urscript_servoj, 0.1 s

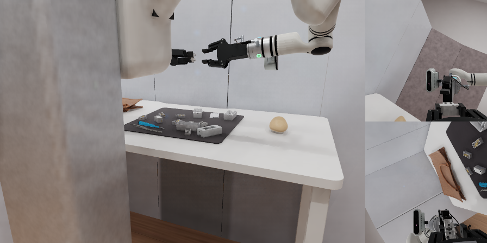R joints 27 86 65 48 145 -87 -180, 310 -93 259, 1 99 -16, -41 -15 -90, 31. L joints -29 -89 161 77 151 -48 -221, 295 -41 256, 30 -95 2, -86 -26 43, 36. Camera -517 -386 295, 87 40 -28, 41 -91 0
servoj([0.4706, 1.4936, 1.1340, 0.8318, 2.5282, -1.5173, -3.1444]) # right
rq_move(129) # right
servoj([-0.5084, -1.5447, 2.8060, 1.3407, 2.6411, -0.8463, -3.8515]) # left
rq_move(108) # left

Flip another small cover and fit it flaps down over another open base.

servoj([0.4403, 1.4557, 1.1143, 0.9671, 2.4335, -1.4018, -3.1512]) # right
rq_move(130) # right
servoj([-0.4677, -1.4769, 2.7831, 1.4600, 2.5837, -0.6708, -3.8316]) # left
rq_move(152) # left
